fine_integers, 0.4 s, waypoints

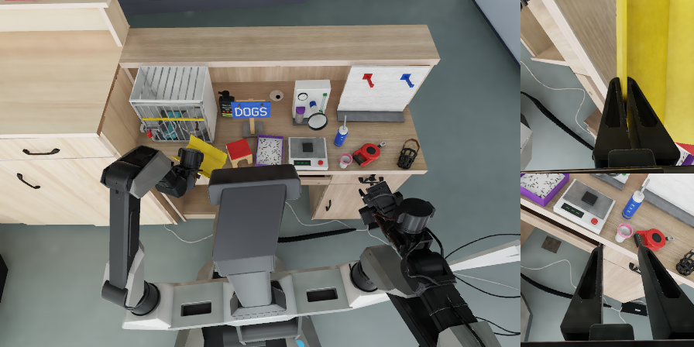R 168 -312 311, 90 11 -41, 25 -92 31, 26. L 406 192 96, 68 8 -73, 66 -50 56, 3. Camera -109 -16 997, 46 -3 -89, -10 -100 -2
16849,-31153,31097,24776,5776,16268,2601,40626,19234,9580,22981,13705,9621,287

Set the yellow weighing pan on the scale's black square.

20431,-28861,29922,23904,12171,13432,2486,38593,12157,11249,24299,7857,8195,0
